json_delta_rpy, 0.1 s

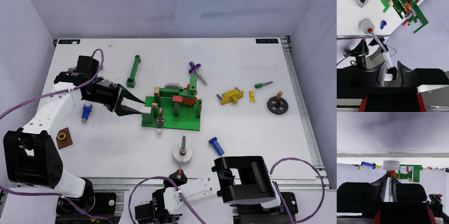R 91 -16 49, 60 -13 -79, 20 98 -1, 11. L 265 115 231, 6 -83 -56, 71 -36 61, 32. Camera -155 3 955, 48 2 -88, 0 -100 -2

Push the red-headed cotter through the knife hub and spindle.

{"right": {"rotation": {"roll": 0.1, "pitch": -0.1, "yaw": 0.2}, "grip": 0.00}, "left": {"position": {"x": -3.2, "y": -3.0, "z": -2.6}, "rotation": {"roll": 0.5, "pitch": -2.9, "yaw": -2.7}}}
